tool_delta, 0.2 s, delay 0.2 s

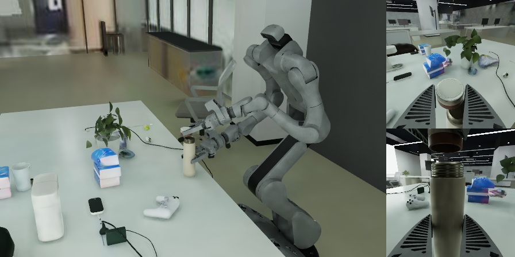R -25 826 1802, -77 20 -61, -62 0 78, 72. L -33 663 1789, -88 44 17, 19 0 98, 69. Camera 924, 0 34 94, 100 0 0

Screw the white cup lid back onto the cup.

R500500500500500500459 L493511495503500498460
